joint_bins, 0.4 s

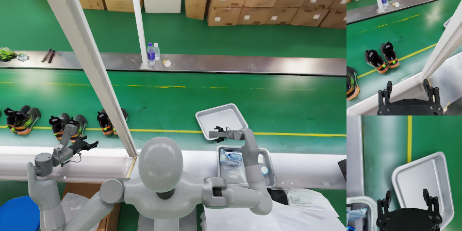R joints 0 59 5 -103 -10 0 73, 433 -327 107, 42 37 -83, 88 6 47, 70. L joints 70 47 -105 -123 -57 58 -65, 253 415 346, 73 -33 -60, -39 -92 3, 70. Camera -155 -31 1253, 54 1 -84, 3 -100 1

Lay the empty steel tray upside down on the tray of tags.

151 133 92 135 106 106 128 255 128 128 128 128 128 128 128 255
